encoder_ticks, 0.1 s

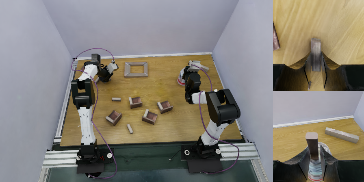R joints 8 101 42 61 19 0, 488 -291 171, 98 -19 1, -19 -98 1, 18. L joints -1 138 114 -44 24 60, 538 262 21, 33 -41 -85, -88 -45 -12, 17. Camera -171 49 970, 53 0 -85, -4 -100 -2
2143,3201,2526,2738,2262,2045,18,2031,3622,3348,1544,2318,2736,17

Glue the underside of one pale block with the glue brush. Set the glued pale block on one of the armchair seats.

2133,3161,2596,2571,2244,2064,0,2041,3598,3374,1491,2323,2745,0
